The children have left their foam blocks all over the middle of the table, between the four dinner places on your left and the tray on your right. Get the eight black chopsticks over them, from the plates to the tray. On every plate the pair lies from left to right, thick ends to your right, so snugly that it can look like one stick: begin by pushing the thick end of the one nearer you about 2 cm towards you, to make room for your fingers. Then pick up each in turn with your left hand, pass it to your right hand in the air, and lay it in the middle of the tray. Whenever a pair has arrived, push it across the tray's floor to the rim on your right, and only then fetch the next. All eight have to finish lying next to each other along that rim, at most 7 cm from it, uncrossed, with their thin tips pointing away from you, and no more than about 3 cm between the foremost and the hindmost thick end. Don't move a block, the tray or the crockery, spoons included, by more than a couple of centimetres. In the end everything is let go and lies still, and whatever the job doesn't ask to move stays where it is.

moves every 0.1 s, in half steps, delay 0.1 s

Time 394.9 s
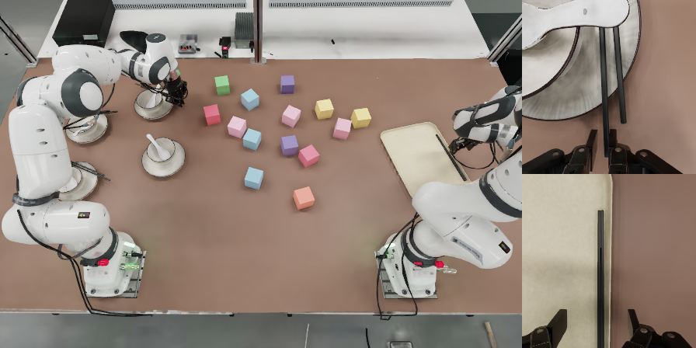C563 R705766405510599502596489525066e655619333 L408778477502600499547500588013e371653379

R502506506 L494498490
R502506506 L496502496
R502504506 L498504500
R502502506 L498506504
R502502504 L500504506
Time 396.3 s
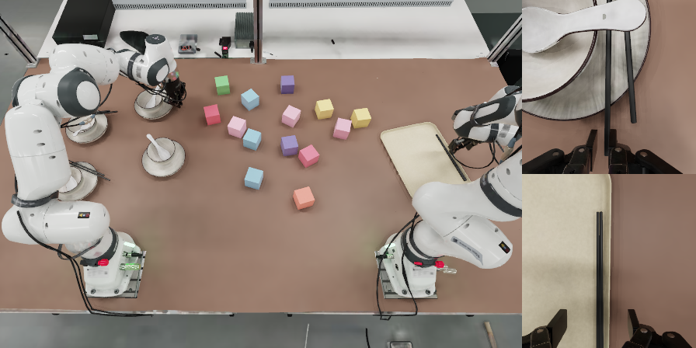C563 R705767406510599502596490525066e656619334 L407777475500600500547500589013e370650377

L502504504
L500502502
hold
hold
hold
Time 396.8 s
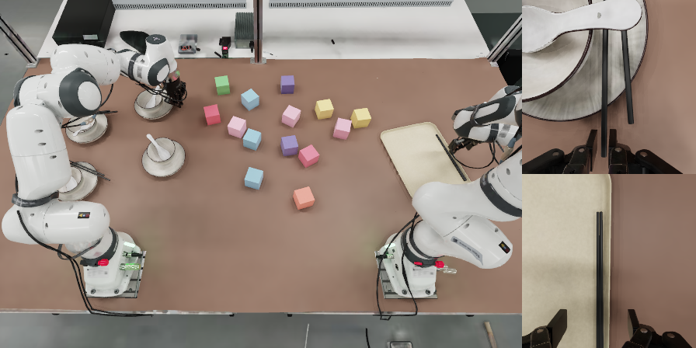C563 R705767406510599502596490525066e656619334 L407777475500600500546500589013e371651378

hold
R482492504500500502500 L500498498500502500486
R464488508 L500498498500502500486
R436480514498500506495 L500498498500502500487
R416470516498500508495 L500498498500502500494
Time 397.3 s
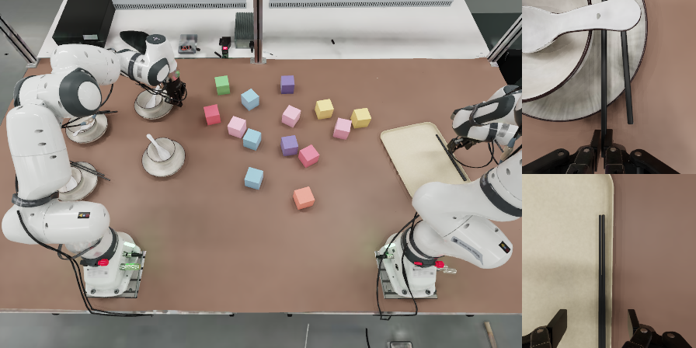C563 R703767407509600503596491525066e655619334 L407777476500600500546500589005e371651378

R416466510496500508495 L500498498500500500494
R414458506496500506500 L500486498500500500494
R414456500496500506500 L500476498
R418458496496500504500 L500470498
R414458496496500504493 L502460498
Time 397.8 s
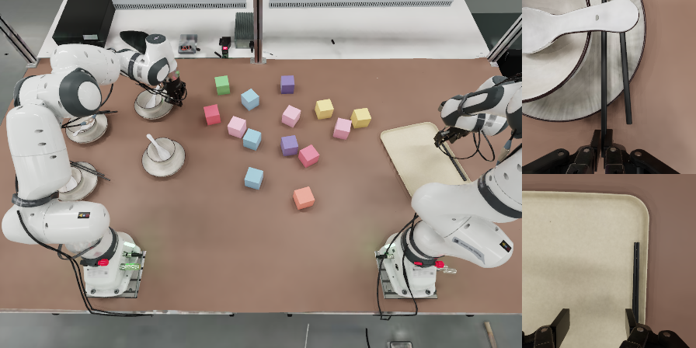C563 R688763413502600502597497525061e650618334 L407777476500600500546500589005e371651378

R412458498496500506493 L506454498
R418462496496500506493 L506452496
R416462498496500506500 L518460506
R414462498496502506500 L528468516
R420466498496502504500 L534478520
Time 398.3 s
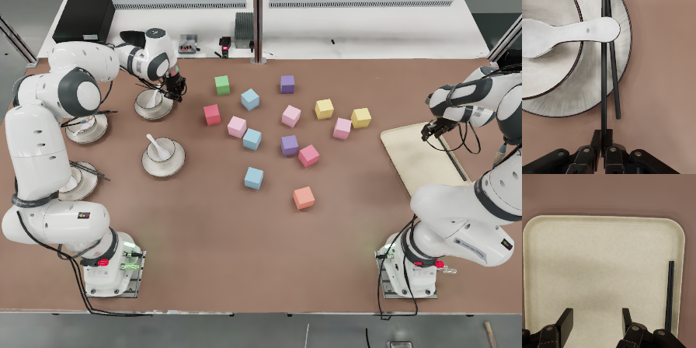C563 R672758417497600500597503526054e643615332 L408771479499600502547499588005e372650377

R416466500496504504500 L540474522
R414468504496506506500 L544474522
R418470504496506506500 L542474520494498496494
R422474506496506506500 L546456506496498496494
R424476508496508506500 L550440494496498496494
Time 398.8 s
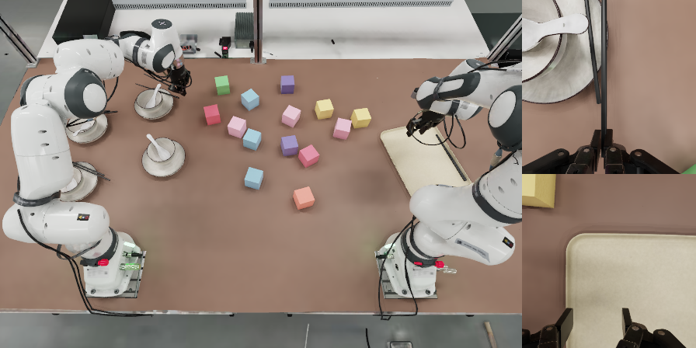C563 R655755420492600499596508526054e638614330 L414765483498600502548499588005e375651377

R424476510496508508500 L556426482496498494494
R442480508496508506500 L544434476494498494494
R442480508496508506500 L554444462496504494494
R438480510496508506500 L566460452498510492494
R428482514496508508500 L582472440500516492494
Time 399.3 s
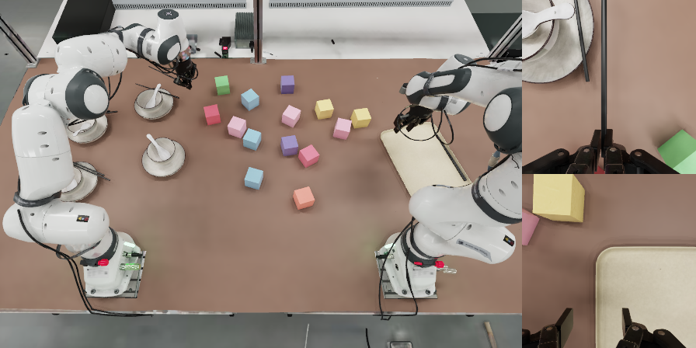C563 R643753422487599498596514523054e636614331 L422756483498600504550498586005e378649376

R442484512496508506500 L568482442500514492494
R438486512496508506500 L570486442502516492494
R436488514496508508500 L568488442504518490494
R426488518496508510500 L574488440504522490494
R438490516496506508500 L560490446504520492494
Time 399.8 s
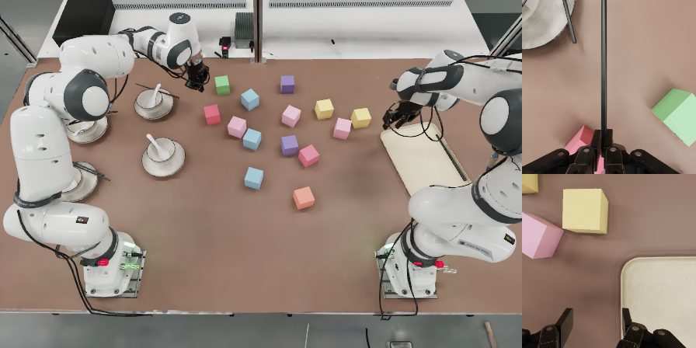C563 R631751425483598497596518521054e634614331 L437754476502600506558494581005e381646373

R436492518496506510500 L562490444504522492494
R432496520496508510500 L564488444504524492494
R424496522494508512500 L572488442506526492494
R436498520494508510500 L556488448504522494494
R432498522494508512500 L558488448506522494494
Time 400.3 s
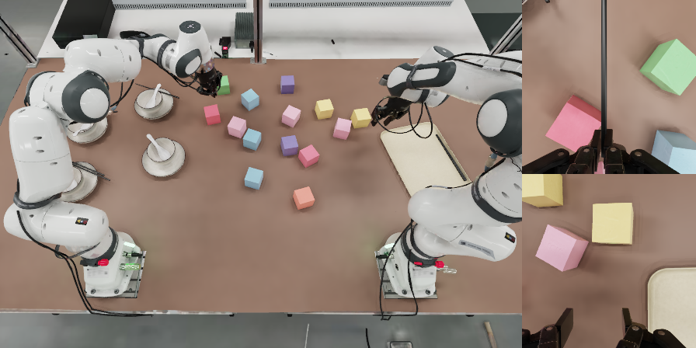C563 R619749427478598497596522518054e632615332 L452754469508599509567488573005e384644371

R430498524494508512500 L562488448506524494494
R422498524494508512500 L570488446506526492494
R434498522496506510500 L554490452506522494494
R430498522496508512500 L556490452506524494494
R428498524496508512500 L558490452506524494494
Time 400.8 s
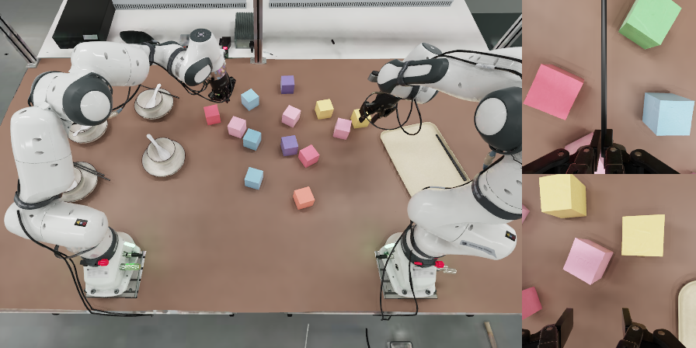C563 R606748430473596497595527516054e632616335 L466754462514598511575483563005e387643369

R422496526496508512500 L568488448506526492494
R436498524496508510500 L554490454506522494494
R432498526496508510500 L558490454506524494494
R430498528496508512500 L562492454506524494494
R422496530496508512500 L572492452506526492494
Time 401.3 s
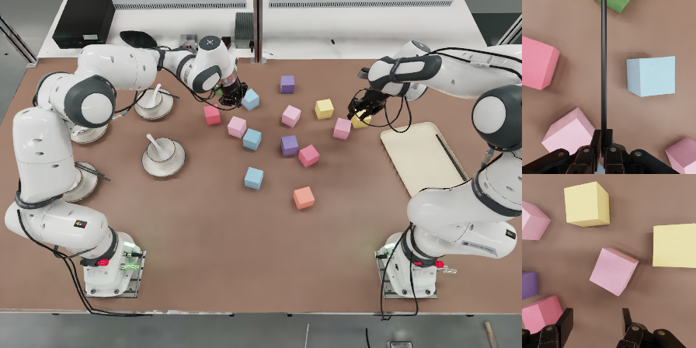C563 R595747433468595496594532513054e632617338 L479753455519597512582477553005e389643368

R434498526498508512500 L560494460506522492494
R430498528498508512500 L564498460504524492494
R428498530498508512500 L568502460504524490494
R420498532498510512500 L578504458504526488494
R432498530498508510500 L568504464504522490494
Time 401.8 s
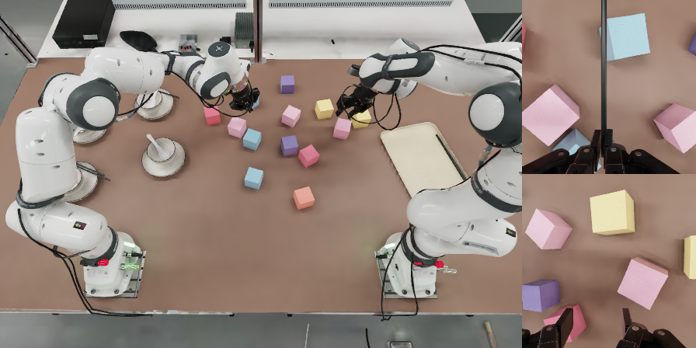C563 R582746436463593496592537511054e632619342 L491752447525596512587472540005e392643367

R430498530498508510500 L572504464504522490494
R428498530498508512500 L576502464504524490494
R420496534498510514500 L586500464504526488494
R432498530498508512500 L574500472502522490494
R430498530498508512500 L578500474502522488494
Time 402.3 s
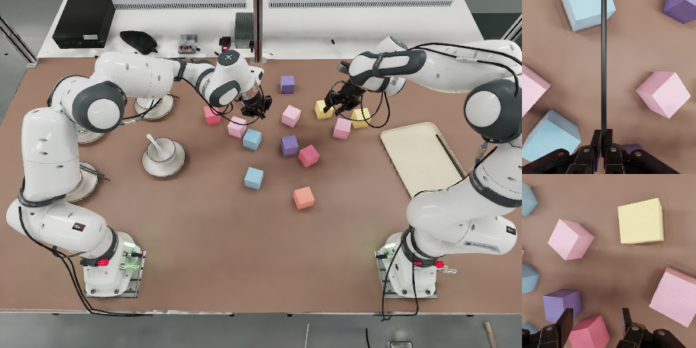C563 R570745439458591496590542508054e631621347 L504753439531595510590468528005e396645367

R428496532498510512500 L584500474502524488494
R420496534498510512500 L592500470502526486494
R430496530498508510500 L578500476502522488494
R426496530498508512500 L582500474500522486494
R422494534498508514500 L586500472500524486494
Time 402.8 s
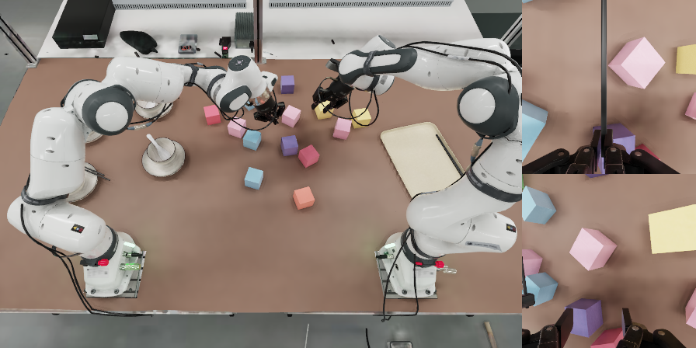C563 R558744442454588497588547506054e630624351 L518753432537593507591463516005e400650368

R414494536500510514500 L594498470500526486494
R410502536498510514500 L586498472500522486494
R414508532498510512500 L574498478500518488494
R424512530498508512500 L558498484500516490494
R448510526498506508500 L538496494500512492494
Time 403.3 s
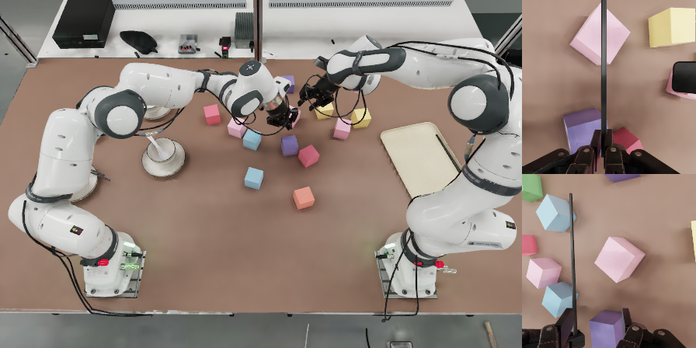C563 R544744445448586498586552503054e627628357 L531753426543590502590457504005e405656369

R464516524498506506500 L524494500500508494494
R474520522500506504500 L514494504498504496494
R478522520500506504500 L510492504
R482522518 L510492502
R484520516 L508494500
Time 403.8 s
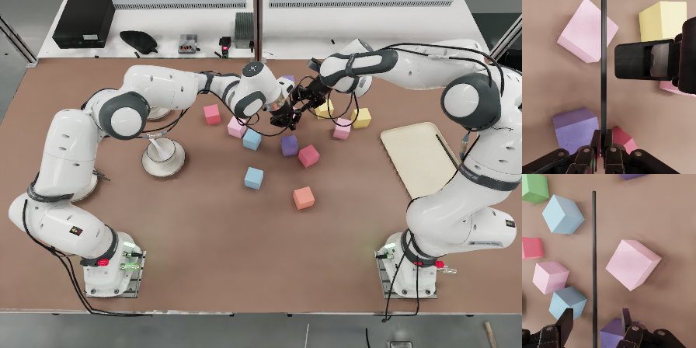C563 R537747446446584499584554502054e626631361 L534753425544590502590456502005e407658369

R486518518 L506496498
R486516518 L504498498
R486518518
R488516516
R492512516
